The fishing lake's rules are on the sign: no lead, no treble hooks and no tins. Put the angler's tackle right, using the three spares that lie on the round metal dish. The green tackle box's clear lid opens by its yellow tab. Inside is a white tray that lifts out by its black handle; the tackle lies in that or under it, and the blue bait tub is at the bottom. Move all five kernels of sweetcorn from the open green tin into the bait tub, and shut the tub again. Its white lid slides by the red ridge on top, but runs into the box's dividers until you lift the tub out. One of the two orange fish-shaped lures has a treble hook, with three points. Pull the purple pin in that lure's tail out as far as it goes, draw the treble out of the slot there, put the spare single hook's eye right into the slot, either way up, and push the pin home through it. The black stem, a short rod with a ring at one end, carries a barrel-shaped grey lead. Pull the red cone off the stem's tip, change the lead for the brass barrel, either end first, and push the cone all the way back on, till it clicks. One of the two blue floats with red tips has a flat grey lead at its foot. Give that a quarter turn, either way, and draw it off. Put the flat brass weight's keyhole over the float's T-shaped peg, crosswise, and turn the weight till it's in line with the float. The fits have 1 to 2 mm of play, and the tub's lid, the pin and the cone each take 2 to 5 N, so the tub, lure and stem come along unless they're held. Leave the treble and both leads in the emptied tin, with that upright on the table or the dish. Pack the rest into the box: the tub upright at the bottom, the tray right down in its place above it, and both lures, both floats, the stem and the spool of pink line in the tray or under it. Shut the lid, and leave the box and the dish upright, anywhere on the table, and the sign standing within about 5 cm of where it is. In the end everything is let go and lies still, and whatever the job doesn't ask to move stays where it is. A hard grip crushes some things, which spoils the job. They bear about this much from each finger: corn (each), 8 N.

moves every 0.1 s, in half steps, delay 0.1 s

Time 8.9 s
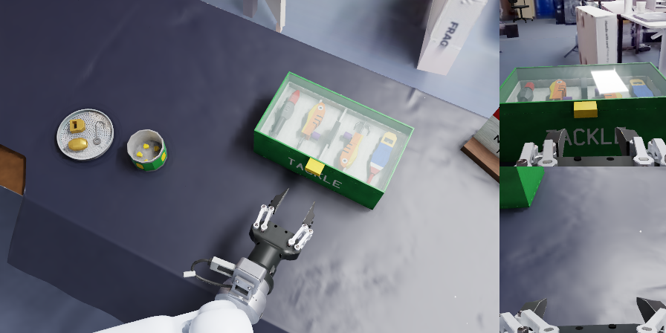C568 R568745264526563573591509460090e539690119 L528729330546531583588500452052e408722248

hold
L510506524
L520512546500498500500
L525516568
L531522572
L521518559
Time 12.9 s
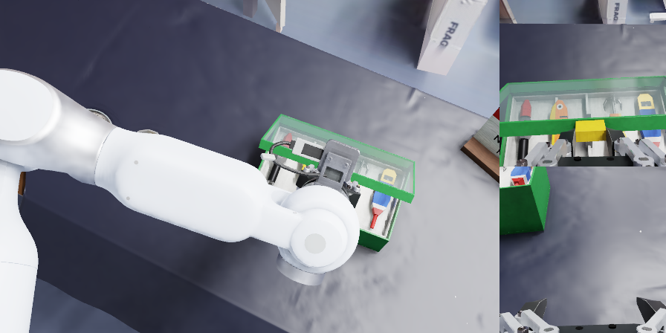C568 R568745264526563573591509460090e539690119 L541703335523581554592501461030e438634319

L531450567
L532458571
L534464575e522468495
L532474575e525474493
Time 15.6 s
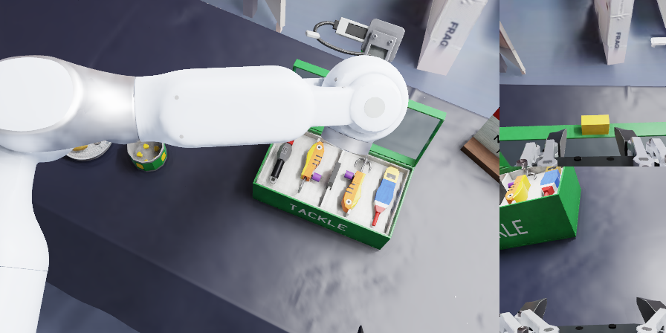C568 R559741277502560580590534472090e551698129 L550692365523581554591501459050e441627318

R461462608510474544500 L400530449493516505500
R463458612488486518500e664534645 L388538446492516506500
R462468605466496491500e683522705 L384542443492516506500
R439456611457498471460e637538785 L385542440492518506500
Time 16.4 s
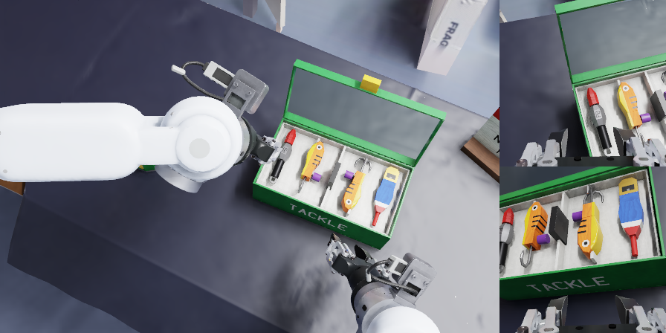C568 R539728316494579561589533467040e588703199 L505706344528588539579502439042e395631308

R489462585452508438493e577160839 L389542443492516506500
R536476554463512444500e543210734 L413534454493512503500
R562480534479514455500e522280638 L437526464494508502500e447478451
R557484521493510475500e508384553 L467514479e476472475
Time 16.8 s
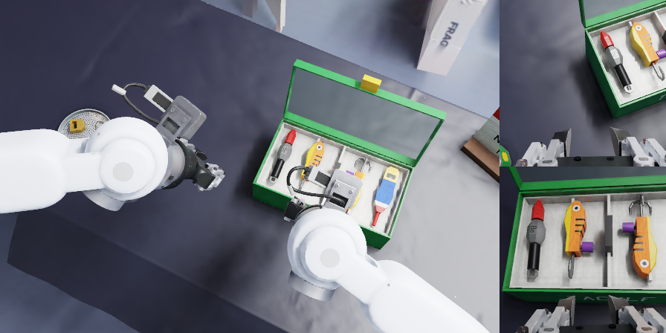C568 R536723326516588544592502462034e599671240 L487713335528591531573501432041e379633297

R520498507499504492500 L485502496
R502504499
hold
hold
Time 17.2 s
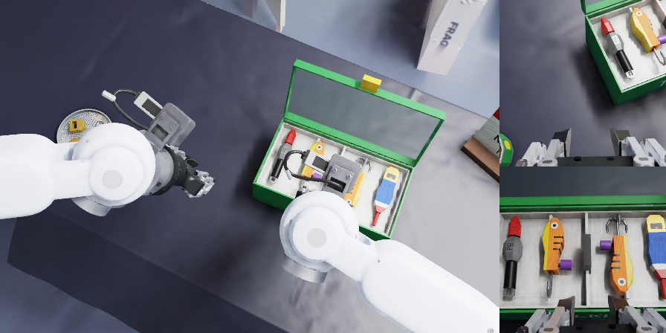C568 R537723327518588543592500461034e599662244 L486713335528591531573501432041e377631295

hold
R509506522
R517510540
R526520561e492470521
R529528573e488466527
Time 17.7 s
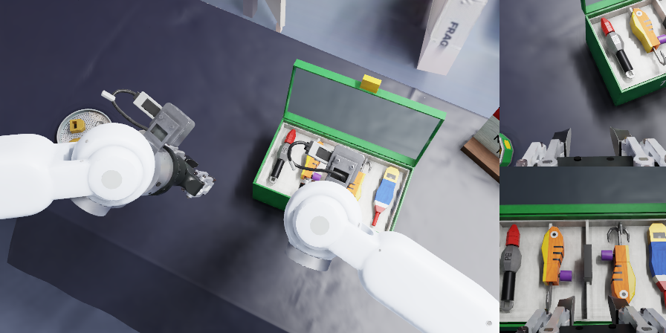C568 R540726336518588544592501461034e598660246 L485713335528591531573501432041e377631295

R531538558
R523548538
R512542519
R507530510e493492509
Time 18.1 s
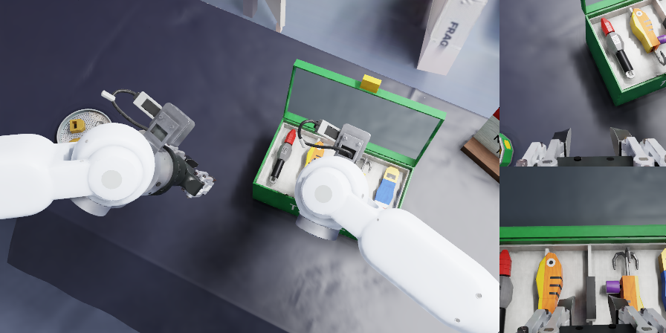C568 R544733343519588543592500461034e597658249 L485713335528591531573501432041e377631295

R503516507e496482510
R504508505
R501504502497500499466
R500502500497500499466
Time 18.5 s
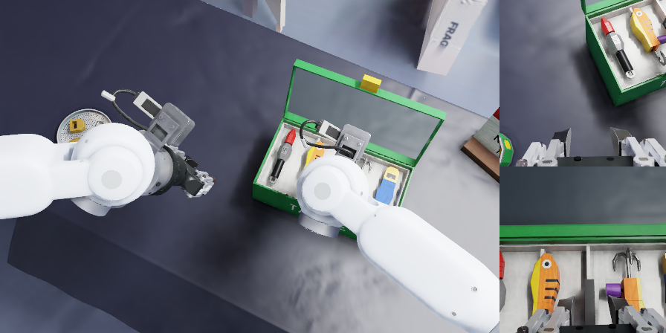C568 R544735344519588543592500460023e596657250 L486713335528591531573501432041e377631295

R500500500500500500477
R502500499500500500491
R502500499500500500491
R500500500500500500491
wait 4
R500484500
R500466500
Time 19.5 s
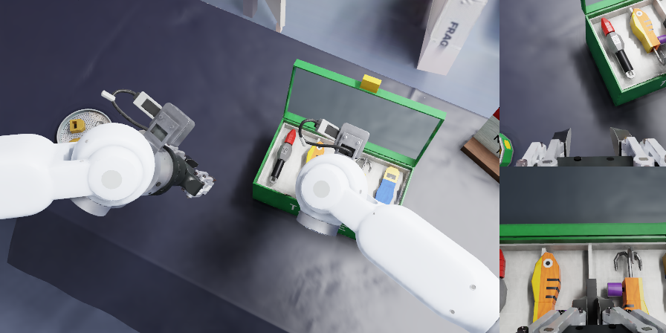C568 R544735343519589542592499460010e596656250 L486713335528591531573501432041e377631295

R499448503
R499436509
R504440498e511452495
R508448488e517450488
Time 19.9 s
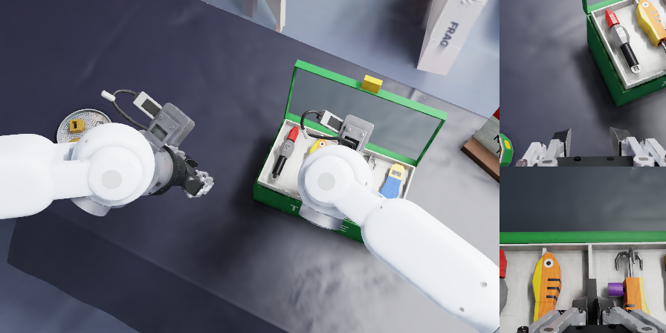C568 R545726342519589541592499460010e598652248 L486713335528591531573501432041e377631295

R522464460
R532478436502496499491
R533488440502484499491
R525490457503472501491
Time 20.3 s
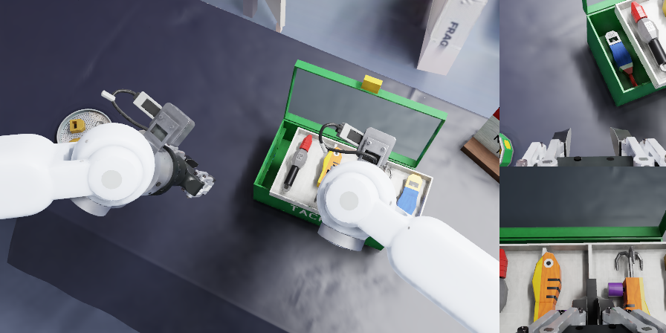C568 R552722331516589543594499467010e607646237 L486713335528591531573501432041e377631295

R531494465501460502491
R537496465501452502491e546476409
R542496465503452501491e541472407
R541496463502452499491
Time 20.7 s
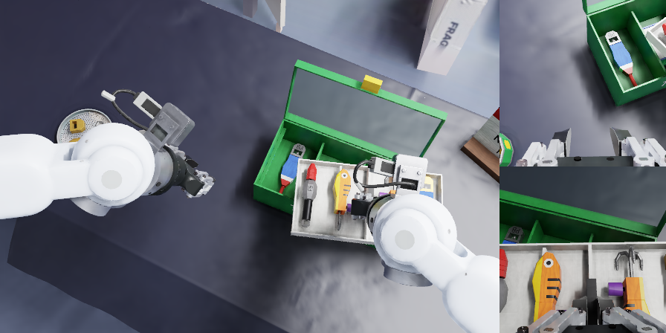C568 R558722325502589546600500497010e614640223 L486713335528591531573501432041e377631295

R539498464500450500491
R542496465500450500491e498370451
R556496463501450497491e495396452
R562498463501452497491
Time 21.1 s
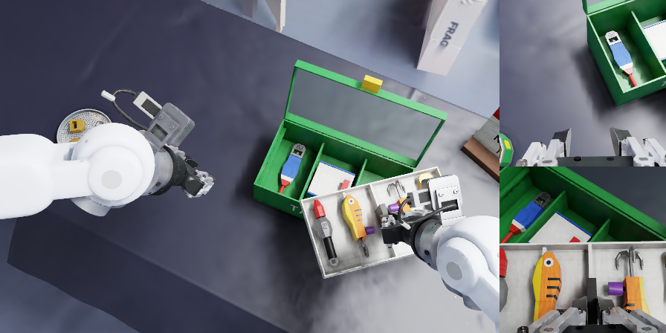C568 R566723315482589542592500539010e617626209 L486713335528591531573501432041e377631295

R555500466499454498490
R547496471500452500491
R547496471501452502491e493468490
R550496470501454502491e492470497
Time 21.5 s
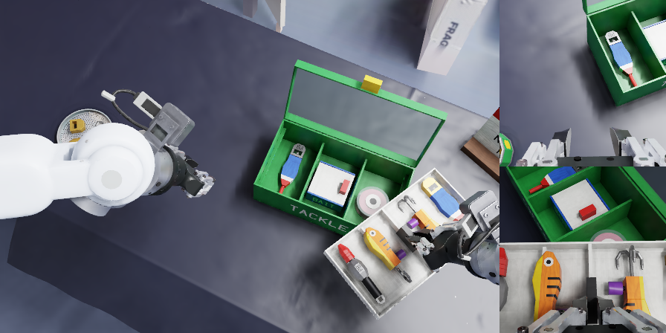C568 R575724307467589532572501570010e617620204 L486713335528591531573501432041e377631295

R552498469502452499491
R550498470502452499491
R542500476500460500491
R534502483500468500491
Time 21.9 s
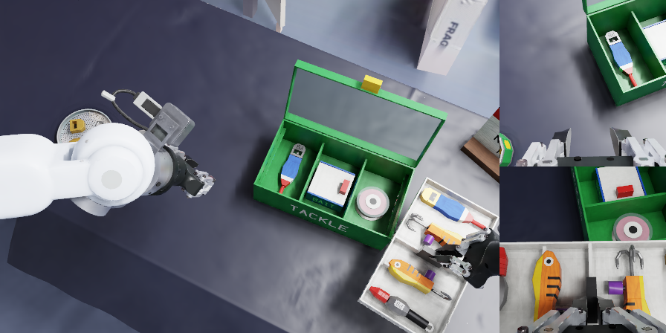C568 R583725300459589520546501589010e616619206 L486713335528591531573501432041e377631295

R520534491502480499491
R512566497502490499491
R502586495e507546525
R500590500e505552526
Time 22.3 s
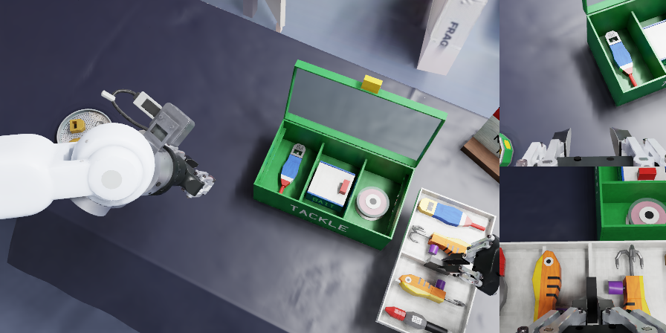C568 R586739299458589518539500592010e616623210 L486713335528591531573501432041e377631295

R496564506
R496542506
R496520510
R495512509
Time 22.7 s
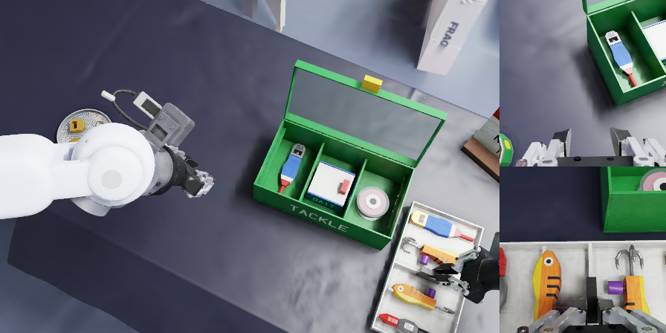C568 R586748298458589517539501592010e616628213 L486713335528591531573501432041e377631295

R495504509
R497502508
R496500506
R498500505
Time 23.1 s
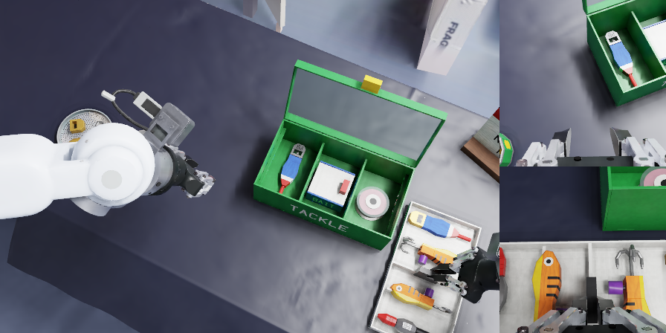C568 R586749299458589518539500592010e616629214 L486713335528591531573501432041e376631294

R497498503
R497498503
R497498503
R497498503
R497500503
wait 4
R498500501500500500521 L508512488501508493500
R500500500500500500521 L513524475505518487500
R499500498498500501517 L520548450508530477500
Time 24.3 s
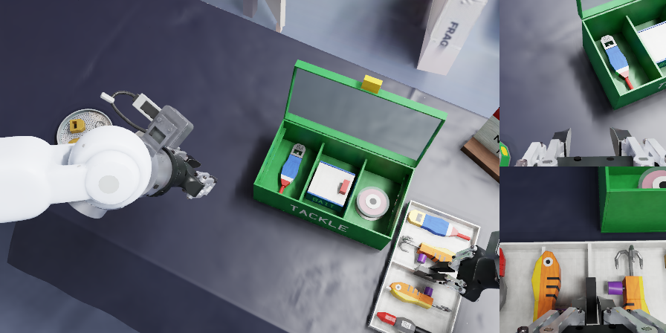C568 R585749300458589518539500592025e616629214 L487714334535588532569500427041e373634291

R501500497498500501505 L528562434511538469500
R502480499 L524578418509542466500
R502458499 L527580415509546466500
R495440509502492495500 L522584414510546467540
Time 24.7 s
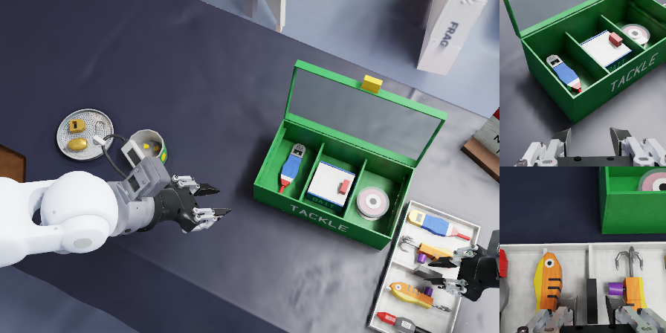C568 R586746299458589518539501592029e616627214 L496725321566571525541495409041e365640282

R487434514505482491500 L521582422512544467540
R470436532508464483500 L518582429510542467539
R462444544509450476500 L517582434509542470520
R450448556512442471500e470468563 L512568451508532479508
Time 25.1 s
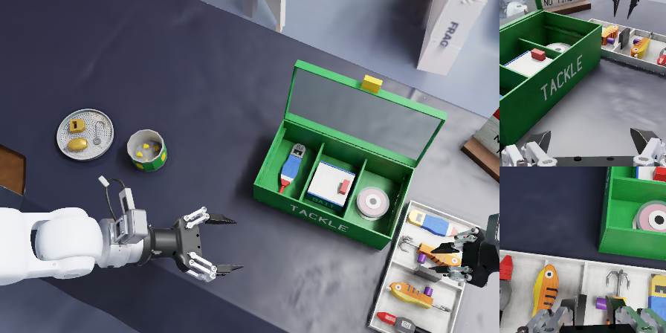C568 R581733307467594512511491599029e612620220 L503739304588547504505499400088e367645285

R452452560513440469500e467472564 L505556465507522486500
R443462566513438470500 L502530484503510492500
R442472568511438469500 L498518494
R445486569511440469505 L499504498
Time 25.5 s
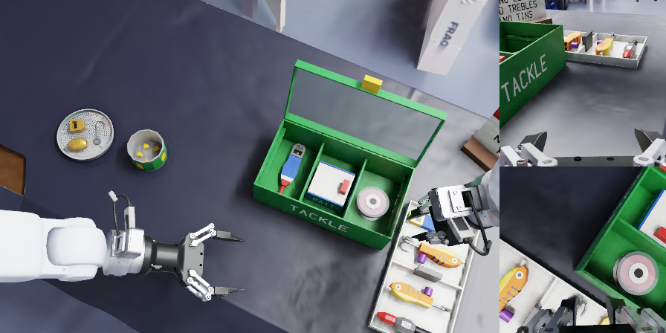C568 R571727318482598509470485594029e604614233 L503744301591542499499501400089e371648290

R446492571513438469505
R446500571513440469500
R444504572513440469500e440504569
R447508570512442471500e446514562
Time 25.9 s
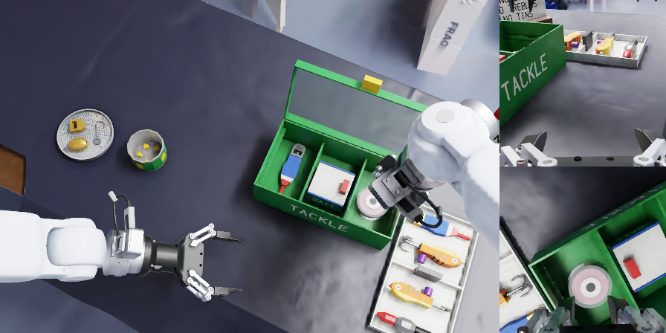C568 R559726334502599516425491565034e590611250 L503744301591542499499501400089e372648290

R446514567510444472500
R457510553509456476500
R468510538506468482500
R492508517502484490500e494518511
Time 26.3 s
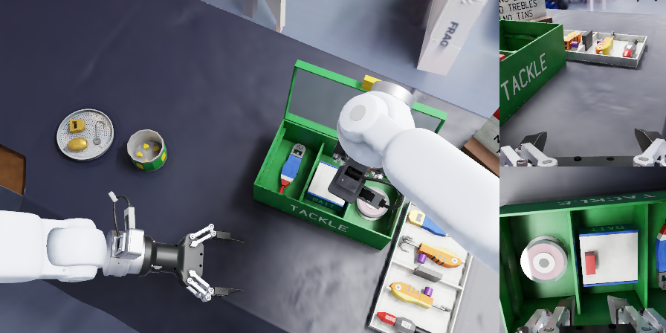C568 R550728344510597523408500540034e583613257 L503744301591542499499501400089e372648290

R500504504e507516501
hold
hold
hold
